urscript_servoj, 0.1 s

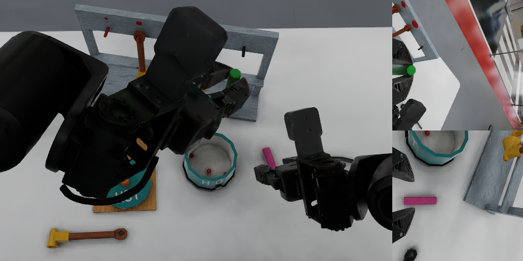R joints -35 -60 55 -118 -99 40 -51, 428 -189 64, 49 12 -86, 24 -97 0, 44. L joints -70 35 -53 -127 118 52 64, 440 -69 382, 62 -56 -55, -69 -73 -4, 15. Camera 147 2 865, 41 -4 -91, -2 -100 3
servoj([-0.6151, -1.0405, 0.9604, -2.0582, -1.7342, 0.7017, -0.8902]) # right
rq_move(138) # right
servoj([-1.2231, 0.6062, -0.9313, -2.2158, 2.0576, 0.9143, 1.1126]) # left
rq_move(216) # left

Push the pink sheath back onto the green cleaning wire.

servoj([-0.6223, -1.0389, 0.9635, -2.0330, -1.7375, 0.7197, -0.8765]) # right
rq_move(139) # right
rq_move(255) # left
